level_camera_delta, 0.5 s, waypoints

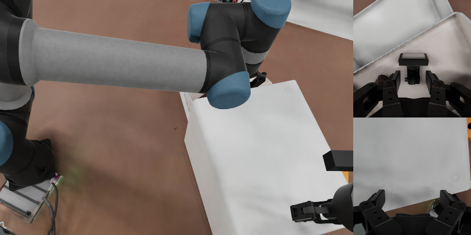R 275 510 33, 1 100 -3, 100 -1 -2, 85. L 167 623 396, -5 100 -1, 96 4 -28, 41. Camera 832, 0 90 43, 100 0 0

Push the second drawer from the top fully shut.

R500500500 L483436570494528493499
